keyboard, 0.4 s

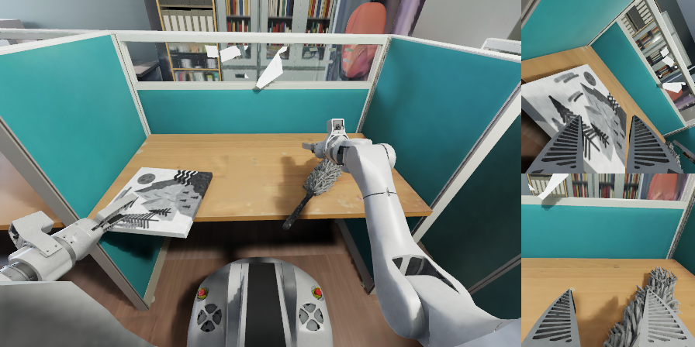R 247 436 744, 0 45 89, 100 -3 1, 119. L -378 459 409, 18 30 94, 62 -77 13, 83. Base. Camera 561, 1 62 78, 100 -2 0

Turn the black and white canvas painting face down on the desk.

L> f17 s42 i5 q4 l22 x13
